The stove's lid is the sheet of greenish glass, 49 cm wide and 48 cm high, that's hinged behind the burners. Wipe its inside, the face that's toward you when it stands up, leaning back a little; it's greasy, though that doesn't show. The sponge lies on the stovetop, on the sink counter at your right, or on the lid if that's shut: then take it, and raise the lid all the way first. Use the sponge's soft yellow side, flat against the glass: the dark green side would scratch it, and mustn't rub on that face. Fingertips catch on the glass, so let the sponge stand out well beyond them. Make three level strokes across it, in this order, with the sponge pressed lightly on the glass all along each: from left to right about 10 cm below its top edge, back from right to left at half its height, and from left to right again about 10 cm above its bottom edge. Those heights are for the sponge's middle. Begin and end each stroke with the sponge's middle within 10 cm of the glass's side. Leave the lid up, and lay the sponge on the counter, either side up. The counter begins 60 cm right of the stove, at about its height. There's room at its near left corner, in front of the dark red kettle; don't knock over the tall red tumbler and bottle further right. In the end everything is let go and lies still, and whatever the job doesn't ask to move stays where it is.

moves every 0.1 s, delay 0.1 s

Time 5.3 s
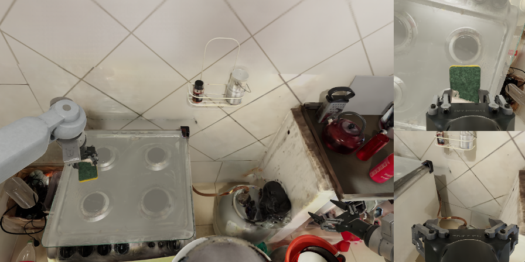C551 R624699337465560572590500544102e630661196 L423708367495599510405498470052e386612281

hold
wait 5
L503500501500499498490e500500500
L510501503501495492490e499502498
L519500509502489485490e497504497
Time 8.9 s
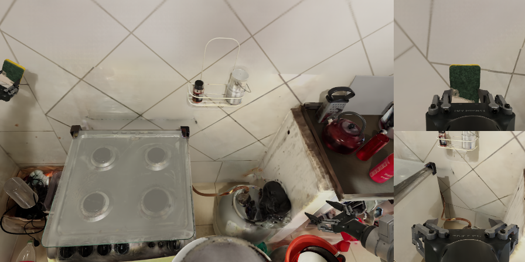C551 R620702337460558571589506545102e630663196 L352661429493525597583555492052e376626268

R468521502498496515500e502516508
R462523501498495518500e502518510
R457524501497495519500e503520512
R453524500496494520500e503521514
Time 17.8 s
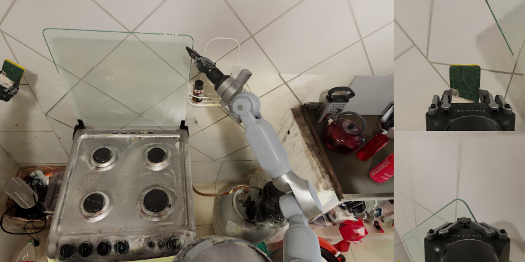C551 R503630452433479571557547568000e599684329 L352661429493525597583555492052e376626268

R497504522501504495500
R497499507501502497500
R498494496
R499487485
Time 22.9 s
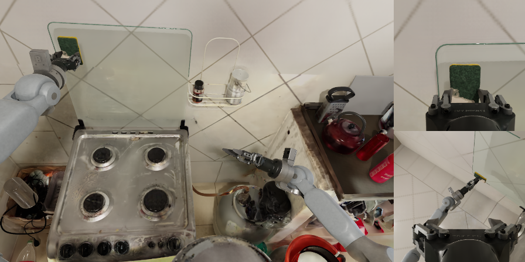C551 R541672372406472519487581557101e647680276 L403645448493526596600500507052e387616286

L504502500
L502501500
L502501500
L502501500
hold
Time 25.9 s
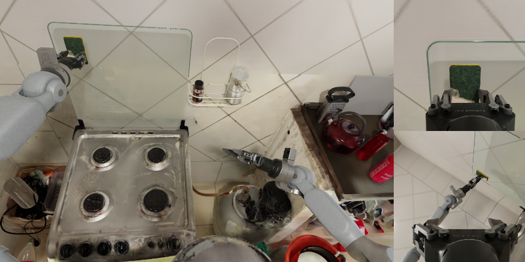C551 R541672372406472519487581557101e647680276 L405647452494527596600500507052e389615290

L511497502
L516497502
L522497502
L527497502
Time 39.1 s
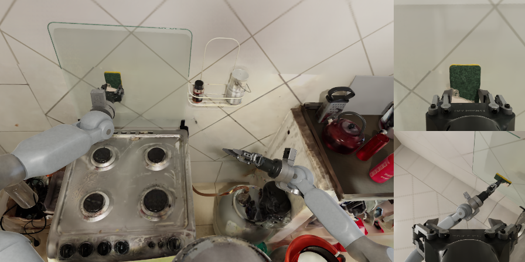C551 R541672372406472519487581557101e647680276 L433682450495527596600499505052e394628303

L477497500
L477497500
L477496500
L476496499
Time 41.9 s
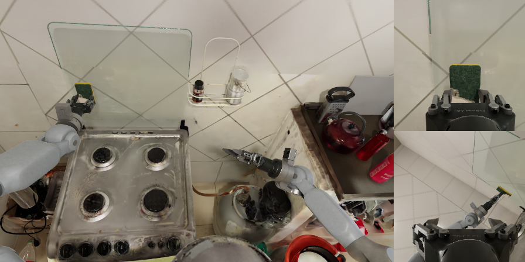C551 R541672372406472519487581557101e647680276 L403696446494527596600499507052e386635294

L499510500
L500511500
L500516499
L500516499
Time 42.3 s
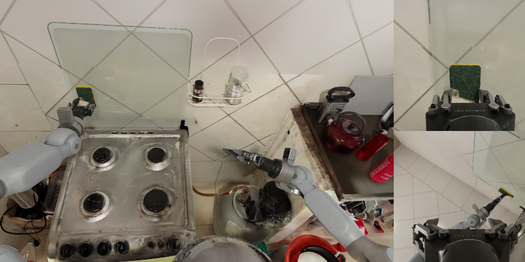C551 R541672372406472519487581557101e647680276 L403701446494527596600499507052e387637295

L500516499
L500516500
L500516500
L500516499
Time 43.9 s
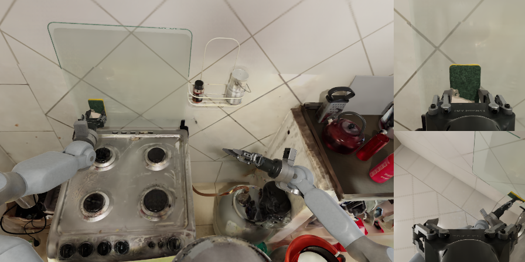C551 R541672372406472519487581557101e647680276 L412717445493527596600500507052e392640303

L518497504
L518497503
L512497503e507493507
L513498503e507493508
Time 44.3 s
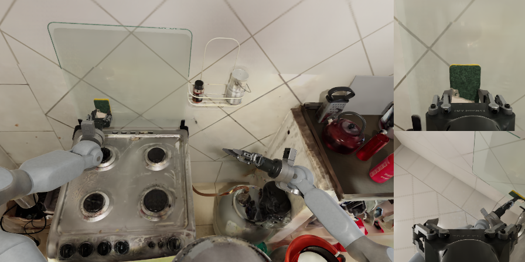C551 R541672372406472519487581557101e647680276 L418717446493527596600500508052e394640306

L514497503
L518497503
L518497504
L519496504
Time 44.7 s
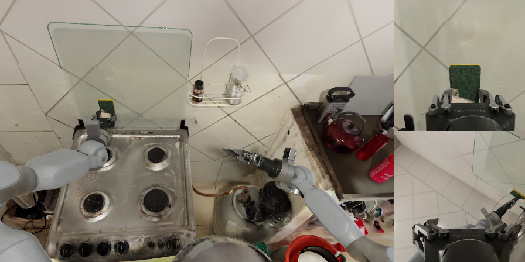C551 R541672372406472519487581557101e647680276 L423717446493527596600500508052e397639308

L519496504
L520496504
L519496504
L513496503
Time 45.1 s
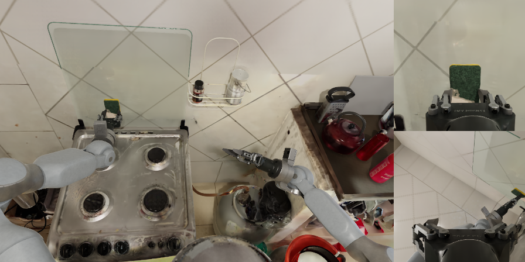C551 R541672372406472519487581557101e647680276 L429717447493528596600500508052e399639311

L513497503
L515497503e508495507
L519496503e510494509
L519496503
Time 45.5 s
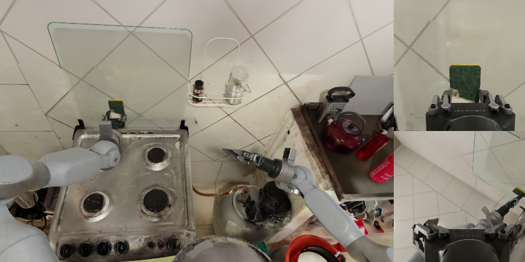C551 R541672372406472519487581557101e647680276 L433717447493528596600500508052e402638313

L518496504
L518496504
L519496504
L519496504
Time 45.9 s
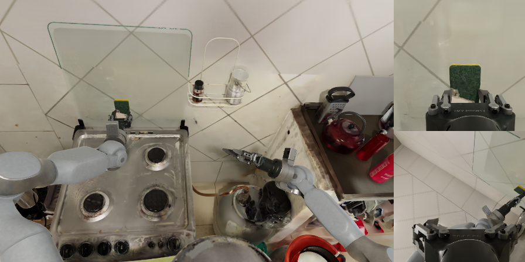C551 R541672372406472519487581557101e647680276 L439717447493528596600500508052e405638315

L513496503
L513496503
L515496503
L519496503
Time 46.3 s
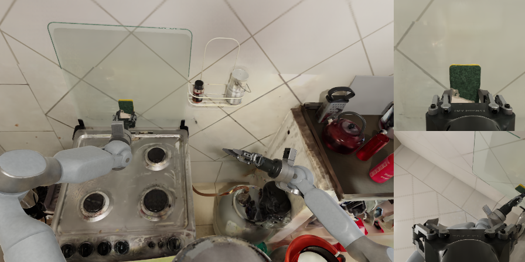C551 R541672372406472519487581557101e647680276 L444717448493528596600500508052e408638317

L519496504
L519496504
L518496504
L517495504
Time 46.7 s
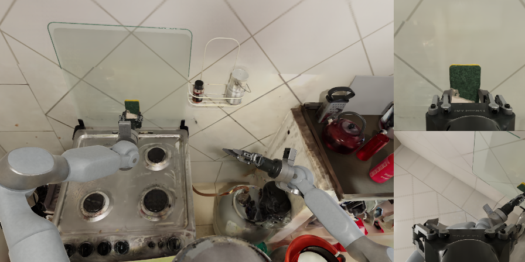C551 R541672372406472519487581557101e647680276 L450717448493528596600500507052e411638320

L516496504
L511496503
L510497504
L512497504
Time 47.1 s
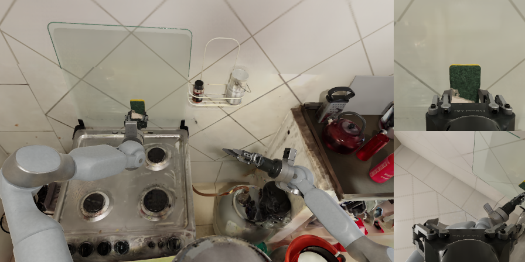C551 R541672372406472519487581557101e647680276 L455717448493527596600500507052e414638321

L516497504
L516496504
L516496504
L516496504
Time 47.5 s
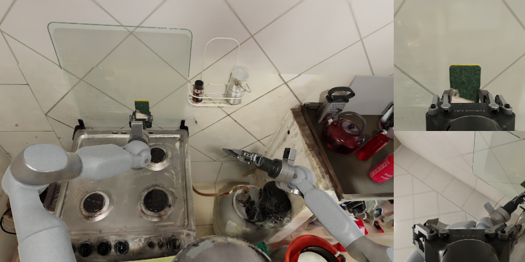C551 R541672372406472519487581557101e647680276 L461717449493528596600500507052e417639323

L516496504
L515497505
L510497504
L510496504
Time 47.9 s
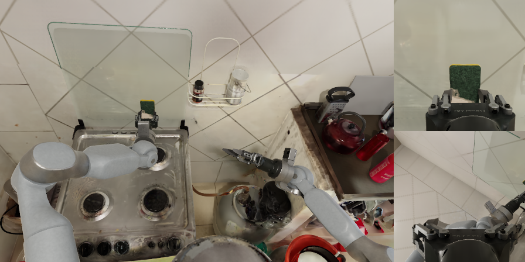C551 R541672372406472519487581557101e647680276 L467717449493528596600500507052e421639325

L512496504
L516497504e513497506
L517497504e513497506
L515496505
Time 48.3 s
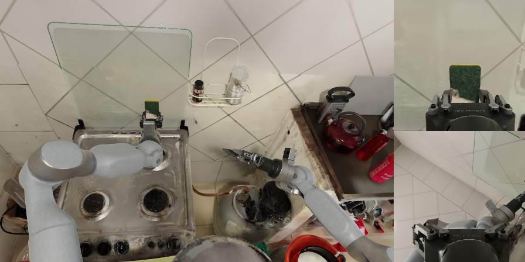C551 R541672372406472519487581557101e647680276 L472717450493528596600500507052e425639327

L514496505
L515496504
L516496504
L511495504
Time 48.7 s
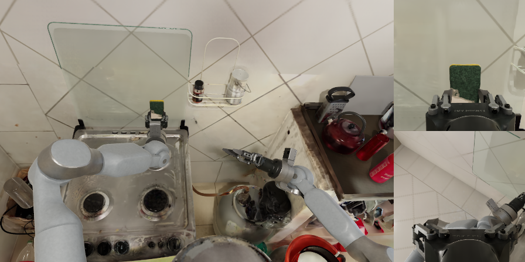C551 R541672372406472519487581557101e647680276 L477717450493528596600500507052e429640329

L510496504
L509496503
L512497503
L511497504
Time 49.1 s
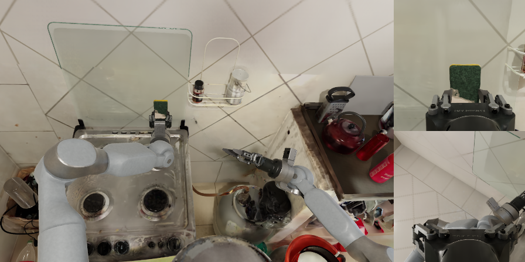C551 R541672372406472519487581557101e647680276 L481717451493527596600500507052e432640330

L509497504
L507497503
L507497503
L507497503
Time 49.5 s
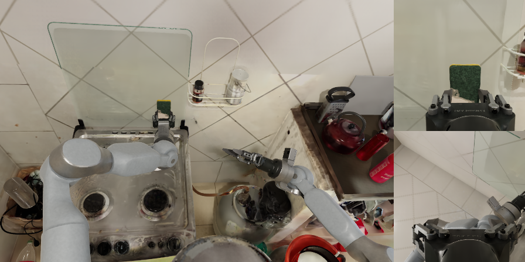C551 R541672372406472519487581557101e647680276 L484717451493527596600500507052e434641331

L507497503
L507497503
L506496503
L506496503
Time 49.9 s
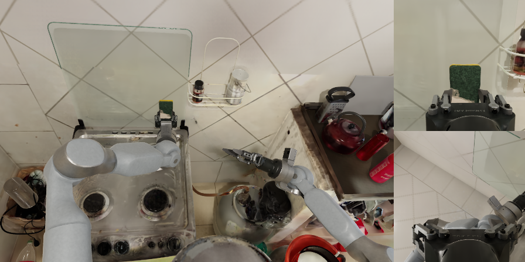C551 R541672372406472519487581557101e647680276 L487717451493527596600500507052e436641331

L506497503
L506497503
L506497503
L506496502
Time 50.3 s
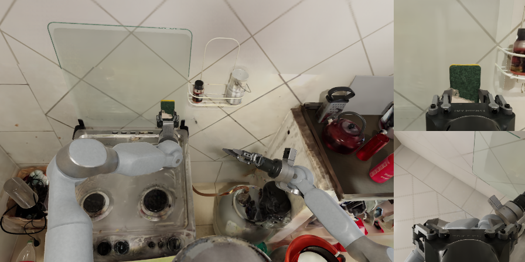C551 R541672372406472519487581557101e647680276 L488717452493527596600500507052e437641332

L507496502
L507496503
L505497503
L502497502e498504500
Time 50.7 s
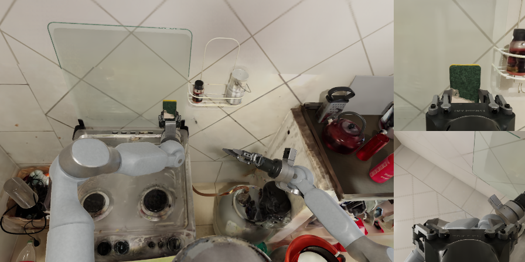C551 R541672372406472519487581557101e647680276 L491717452493527596600500507052e438642332

L501497502e497503499
L500497502
L499497502
L500500500
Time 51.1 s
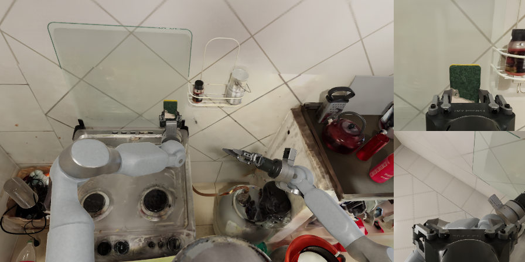C551 R541672372406472519487581557101e647680276 L491717452494527596600500507052e437642332

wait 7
L504495493499503497490
L508489486498507494490
L514482475498511490490
L520479467497513487490
L523479463496515486490
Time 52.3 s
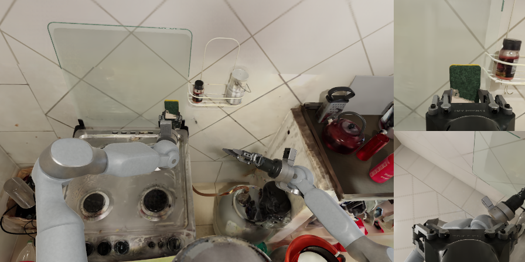C551 R541672372406472519487581557101e647680276 L494712446507529595599489496052e428638328

L524477463496515486490
L522478463497515486490
L523477463497515486490
L520478464496515486490
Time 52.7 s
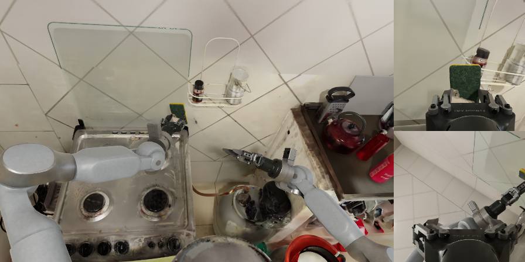C551 R541672372406472519487581557101e647680276 L502702432532530590592470477052e411635319

L521476464497515486490
L520476465497514486490
L521476464497514486490
L520475465497515486490
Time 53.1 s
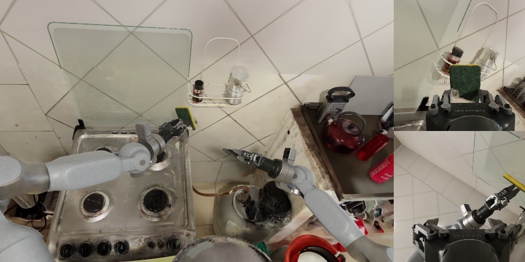C551 R541672372406472519487581557101e647680276 L510693418555525579578451461052e399635310

L519477465497515486490
L518477466497514486490
L519477465496514486490
L519476465497514487490
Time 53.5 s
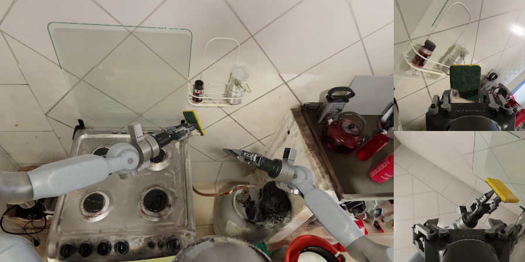C551 R541672372406472519487581557101e647680276 L517682404575516565557435450052e392638303

L519476465497514487490
L519477465497514486490
L518477466497514486490
L517477466496514486490e501500502
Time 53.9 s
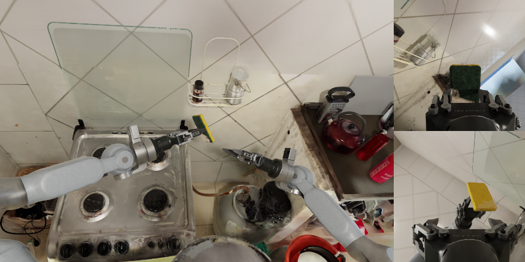C551 R541672372406472519487581557101e647680276 L524672389588502548532424444052e390640300

L517476467497514486490e503498505
L510488481498509493490
L503499495499503498490
hold
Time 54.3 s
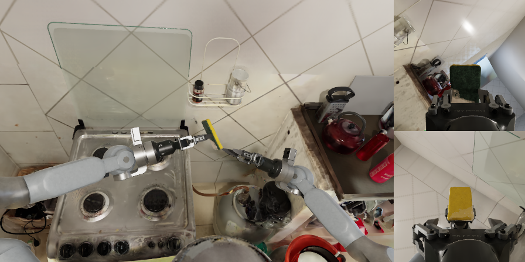C551 R541672372406472519487581557101e647680276 L529665379594491534513419443052e391640301

hold
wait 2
R492497501500500500493
R486494502500500500493
R483491501500500501495
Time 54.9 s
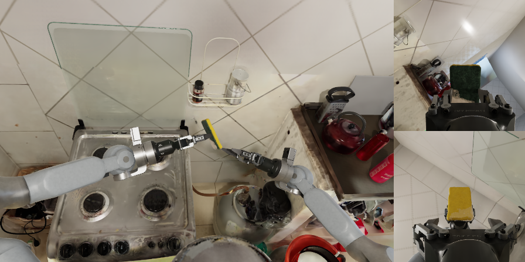C551 R539672372406473520488582557098e646680277 L529665379594491534512419443052e391640301

R490494500e500494507
R492495500501499501493e501491508
R492498500501499499493
R492497501500500500495
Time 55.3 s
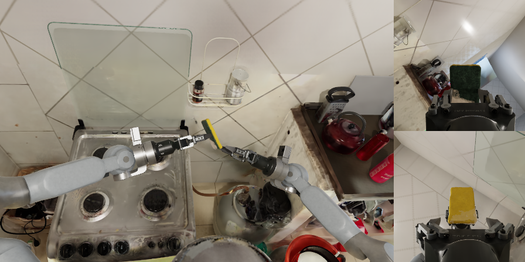C551 R535670373406472519487581557091e646679279 L529665379594491534512419443052e391640301

R493496500
R493497500
R494497500e501494505
R493497500e501492506
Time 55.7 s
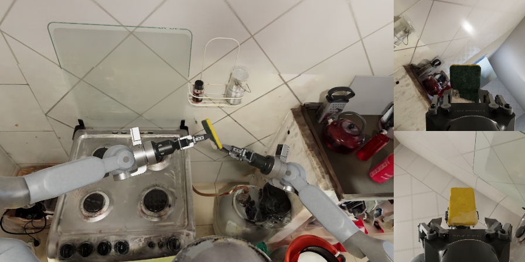C551 R533669373406472520487581557088e646679280 L529665379594491534512419443052e391640301

R494498500
R496499500
R498499500500500500460
R498499500500500500460
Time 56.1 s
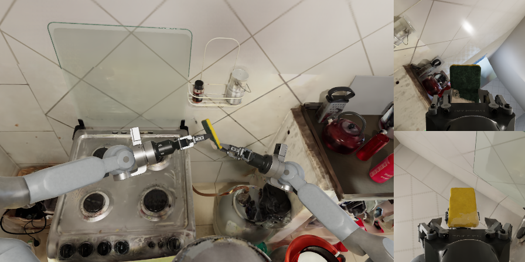C551 R531668373406472520488581557083e646677282 L529665379594491534512419443052e391640301

R499499500500500500460
R499499499500500500460
R499499499500500500460
R499499499500500500460
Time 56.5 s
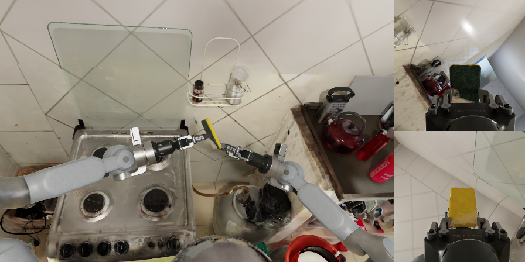C551 R531668373406472520488581557053e646677282 L529665379594490534512418443052e391640301

R499500499500500500460
hold
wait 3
L500500499500500501540
L500500499500500501540
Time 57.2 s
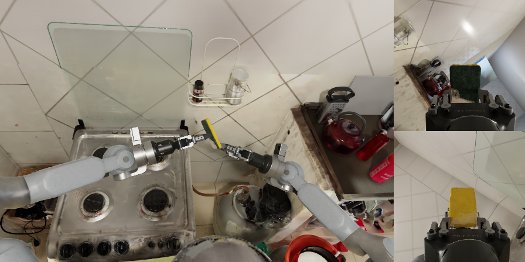C551 R531668373406472520488581557053e646677282 L529665379594491534512418443054e391640301

L500500499500500500540
L499500501500500500526
L499500501500499500512
L499500502500499500505
